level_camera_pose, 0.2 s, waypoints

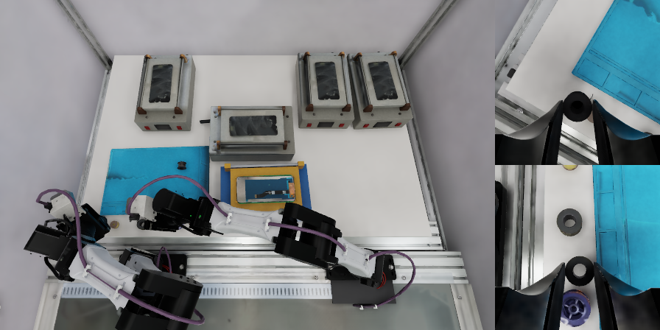R -269 803 115, -82 57 0, -1 -1 100, 30. L -447 792 105, -35 71 61, 85 -4 53, 29. Camera 844, 0 94 34, 100 0 0
R433701279418557500499499600030 L388698276465571561585496553029

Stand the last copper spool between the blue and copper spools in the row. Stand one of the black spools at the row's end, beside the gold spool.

R431703277418557497497500600000 L385702275462570561586501552000
